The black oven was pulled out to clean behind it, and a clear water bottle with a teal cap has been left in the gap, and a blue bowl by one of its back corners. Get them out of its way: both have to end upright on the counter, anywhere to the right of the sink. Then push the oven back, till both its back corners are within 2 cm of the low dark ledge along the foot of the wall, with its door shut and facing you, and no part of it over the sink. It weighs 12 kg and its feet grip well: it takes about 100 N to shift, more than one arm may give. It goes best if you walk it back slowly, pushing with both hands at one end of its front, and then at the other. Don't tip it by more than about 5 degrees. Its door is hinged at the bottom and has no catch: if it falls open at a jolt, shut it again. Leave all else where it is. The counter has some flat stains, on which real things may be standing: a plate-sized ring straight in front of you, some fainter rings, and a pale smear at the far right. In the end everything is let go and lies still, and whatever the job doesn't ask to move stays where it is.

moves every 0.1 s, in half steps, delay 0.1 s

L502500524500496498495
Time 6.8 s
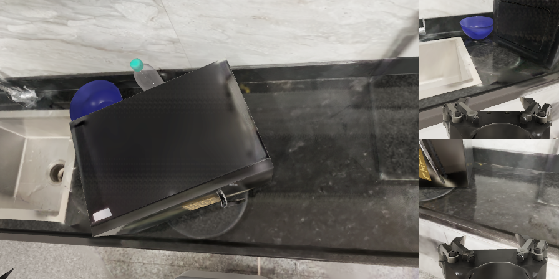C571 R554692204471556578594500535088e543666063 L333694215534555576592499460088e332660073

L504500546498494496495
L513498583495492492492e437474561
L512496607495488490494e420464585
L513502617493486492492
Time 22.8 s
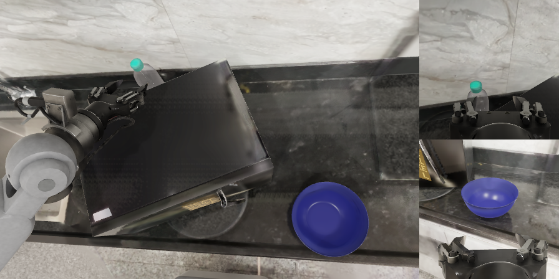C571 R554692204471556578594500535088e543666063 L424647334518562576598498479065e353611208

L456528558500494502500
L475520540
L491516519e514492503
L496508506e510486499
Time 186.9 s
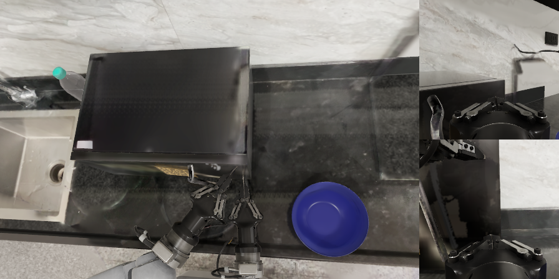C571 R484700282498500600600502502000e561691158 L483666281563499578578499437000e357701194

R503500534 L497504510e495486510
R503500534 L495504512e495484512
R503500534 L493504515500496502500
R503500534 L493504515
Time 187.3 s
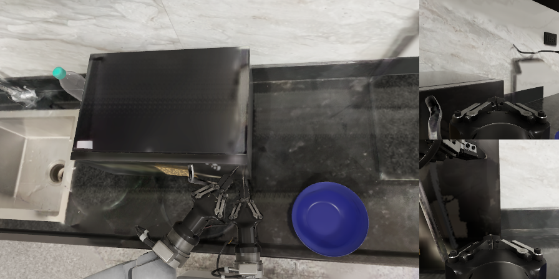C571 R484700282498500600600502502000e561691158 L484666281564499577577499436000e357699195

R503500534 L493504517
R503500532 L491506517500494500500
R503500532 L491506517500494500500
R503500532 L491506519498494500500e499490508
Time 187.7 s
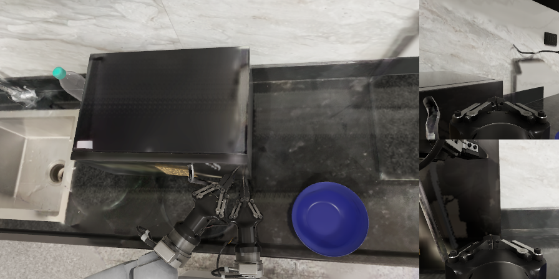C571 R485700282498500600600502502000e561691158 L485666281563499578578499437000e357699195

R503500532 L491506519498494502500e497488510
R503500532 L490506521500494502500
R503500532 L488506521500494502500
R503500532 L488506523500494502500
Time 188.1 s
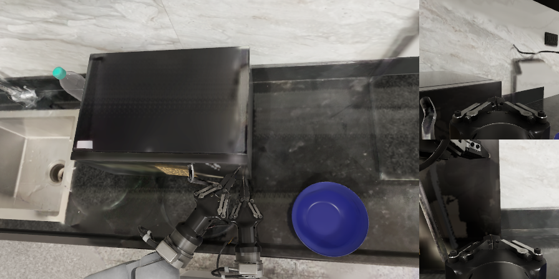C571 R485700282498500600600502502000e561691157 L486666281563499578578499437000e358698196

R503500532 L486506525500494502500
R503500532 L485508519500494502500
R502500528 L485508513
R496502552e480512530 L487508509
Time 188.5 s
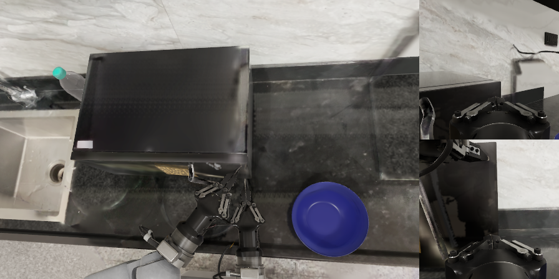C571 R484701282498501600600502502000e562690157 L486666282563499578578499437000e358698196

R505496532 L488508505
R506496530e493504513 L496508494498500500500
R506496526e493504511 L499508492e490494499
R507494536e491504515 L500504494
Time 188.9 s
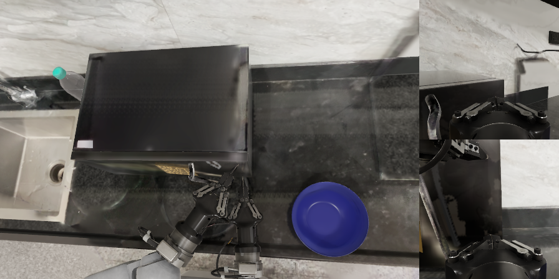C571 R484701283498501600600502502000e561691158 L484667282561499579579499439000e357698196

R508494519 L504502494
R508494527e493502513 L502502496
R505494518e495502508 L504502496
R508492531e491504513 L504502496
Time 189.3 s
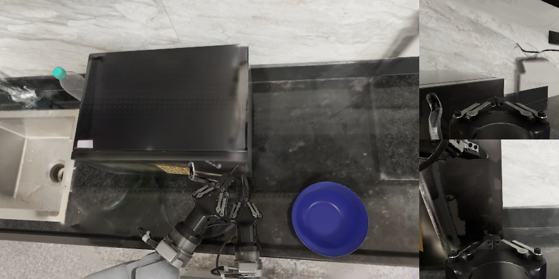C571 R484701284498501600600502502000e561691158 L484667282561500579579499439000e357697196

R508492519 L502502496
R508492523e495502510
R507492515
R508490525e493502511
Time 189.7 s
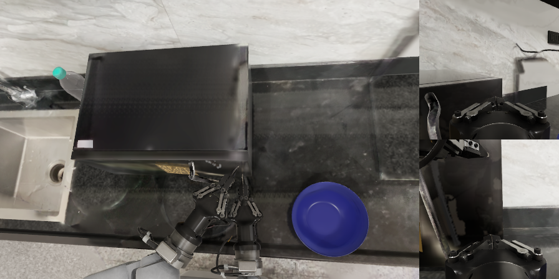C571 R484701284498501600600502502000e561691158 L484667282561500579579499439000e357697196

R505492516
R506490524e493504511
R505492516
R506490524e493504511
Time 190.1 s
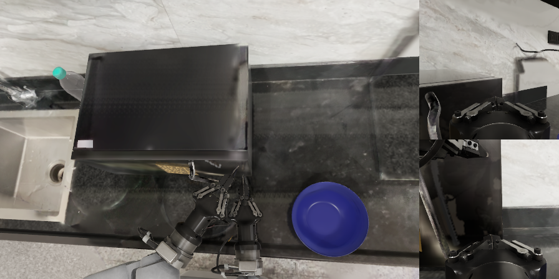C571 R484701284498501600600502502000e561691159 L484667282561500579579499439000e357697196

R505492516
R506490522e493506509
R503492514
R504488524e493506509
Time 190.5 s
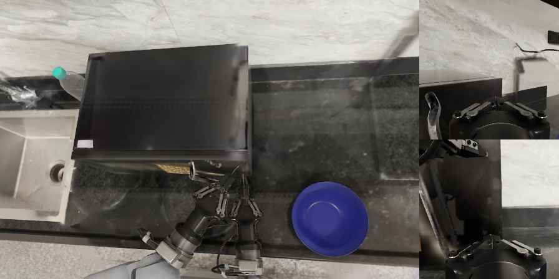C571 R484702284498501600600502502000e561691159 L484667282561500579579499439000e357697196

R503492514
R504488522e492506507
R503490514
R504488520e492506507
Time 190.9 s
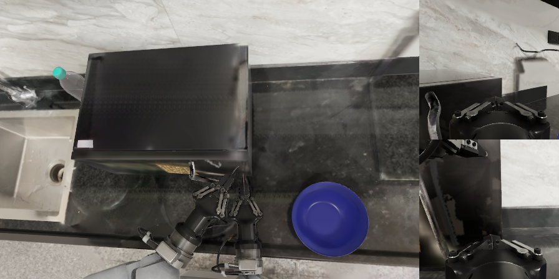C571 R485702284498501600600501502000e561691159 L484667282561500579579499439000e357697196

R503492514
R504488522e492508507
R503490514
R502488520e490510505
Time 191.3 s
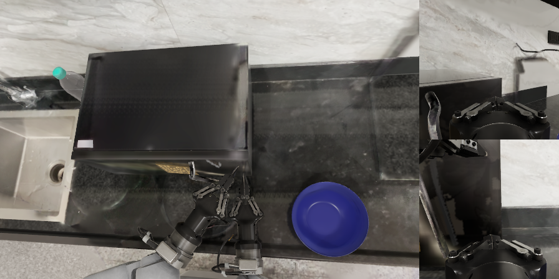C571 R485702284498501600600501502000e561691159 L484667282561500579579499439000e357697196

R501490512e492510501
R502486524e491510507
R503492514
R504490520e493506509
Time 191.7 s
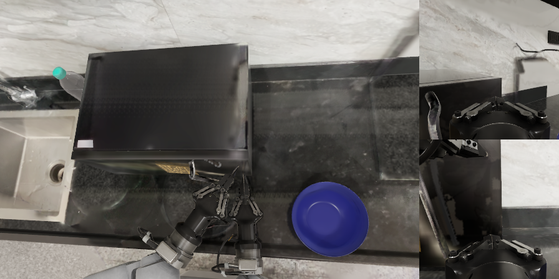C571 R485702284498501600600501502000e561691159 L484667282561500579579499439000e357697196

R503492512
R501490518e492506507
R501492512
R501490518e492508507
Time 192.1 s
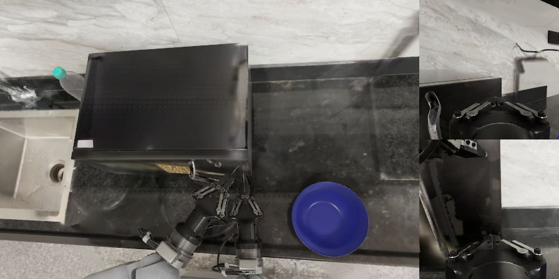C571 R485701284498501600600501502000e561691159 L484667282561500579579499439000e357697196

R501492512e494506502
R502488522e491508507
R501492512
R501490518e492506507
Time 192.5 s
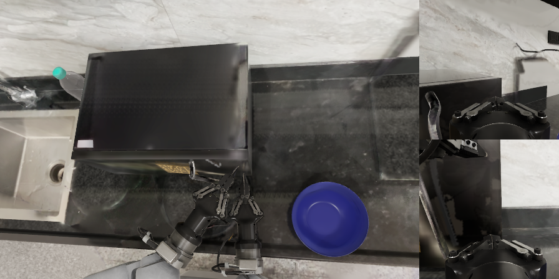C571 R485701284498501600600501502000e561691159 L484667282561500579579499439000e357697196

R501494512
R501492518e492506507
R501492510e494506502
R502490520e493506509
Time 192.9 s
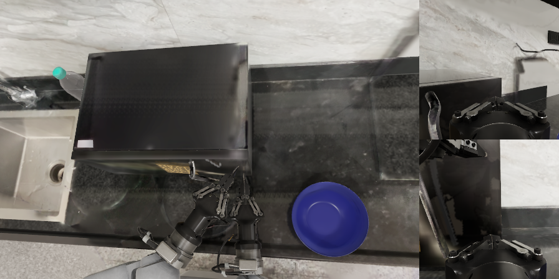C571 R485701285498501600600501502000e561691159 L484667282561500579579499439000e357697196

R503494512
R501492518e495504508
R501494512
R501492516e492504507
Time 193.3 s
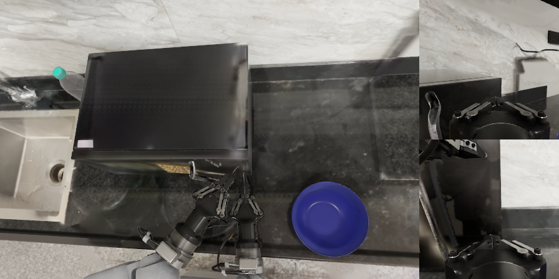C571 R485701285498501600600501502000e561691159 L484667282561500579579499439000e357697196

R501494510e496504504
R500490520e491506511
R501492512
R501492514e494504506
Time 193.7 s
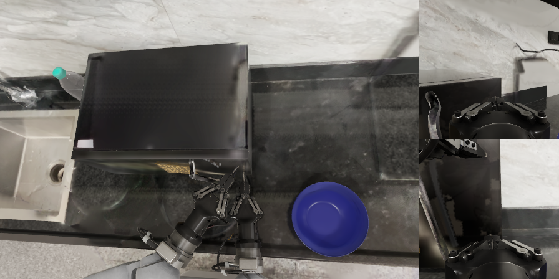C571 R485701285498501600600501502000e560692159 L484667282561500579579499439000e357697196

R501494510
R501494510
R501494510
R501494510
R498500474 L497500468
R495506438498500500500 L495502438
R497508410496498500514 L485498409500502500514
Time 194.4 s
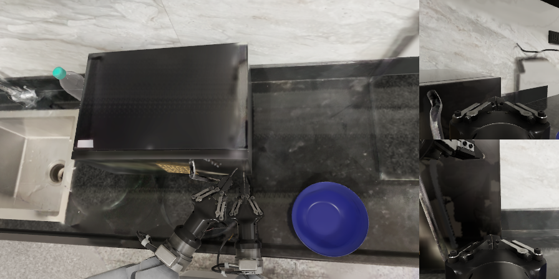C571 R485701280499500600600501501000e561691156 L483667276561500579579499439000e355698194

R496500404498498500509e523494438 L468492400500502500509
R505492413500500502525e521494440 L455486413500502500524
R506490423500498502518 L448484430500502500517
R512486447500500500532 L453484458502500498532
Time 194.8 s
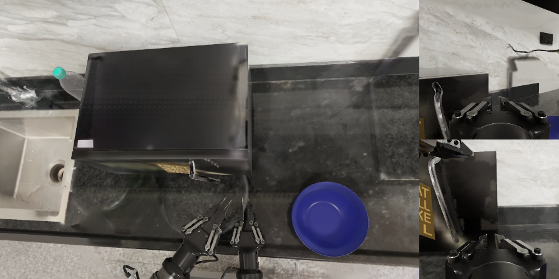C571 R486700262498501600600502502027e566689146 L474666259561500579579499439026e346700187

R509490461498500500522 L464486473502500498522
R502494480500500500514 L483492489500500500514
R501500492 L494492496
R500502496 L500496500
